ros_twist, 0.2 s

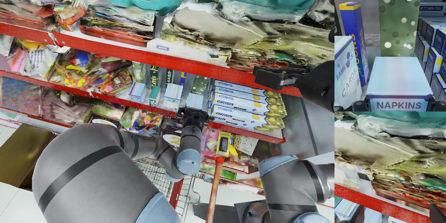R 372 -307 412, 84 0 -54, 2 -100 2, 88. L 486 -208 65, 89 -30 -35, -32 -95 0, 66. Camera 130 -12 655, 50 -10 -86, -11 -99 5

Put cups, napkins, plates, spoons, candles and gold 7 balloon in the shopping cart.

right_twist: {linear: {x: 0.000, y: 0.000, z: 0.000}, angular: {x: 0.00, y: 0.00, z: 0.00}}
right_gripper: {position: 0.088}
left_twist: {linear: {x: -0.004, y: 0.001, z: 0.065}, angular: {x: 0.00, y: 0.00, z: 0.00}}
left_gripper: {position: 0.026}
